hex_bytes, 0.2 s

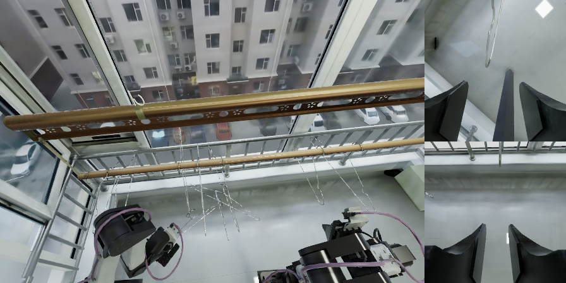R 411 784 221, -11 47 88, 99 3 11, 29. L -239 984 193, 25 84 49, 75 15 -65, 67. Camera 859, -2 78 63, 100 3 0

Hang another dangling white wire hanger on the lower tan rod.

800800800800800800A788087FD80B80080680C393
